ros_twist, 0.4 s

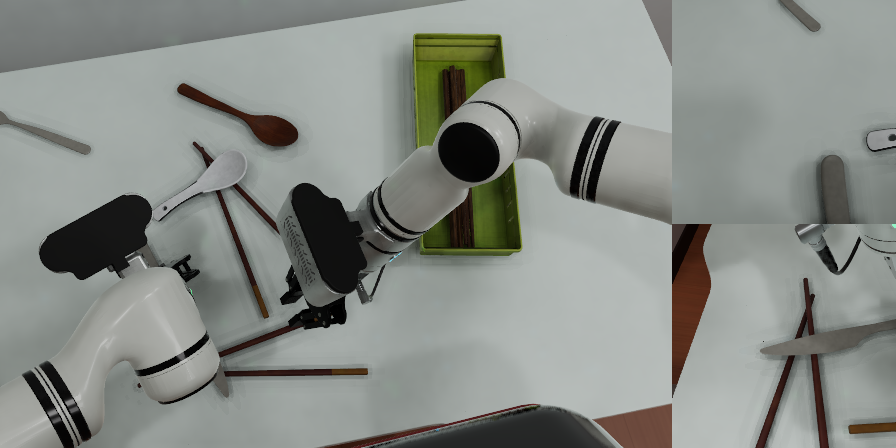R 319 26 46, -6 50 -86, 99 13 1, 20. L 401 175 16, 48 16 -86, 32 -95 0, 15. Camera 110 33 781, 37 -9 -92, -24 -97 0

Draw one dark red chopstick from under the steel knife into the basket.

right_twist: {linear: {x: -0.007, y: 0.005, z: -0.013}, angular: {x: 0.00, y: 0.00, z: 0.00}}
right_gripper: {position: 0.021}
left_twist: {linear: {x: 0.000, y: 0.000, z: 0.000}, angular: {x: 0.00, y: 0.00, z: 0.00}}
left_gripper: {position: 0.000}
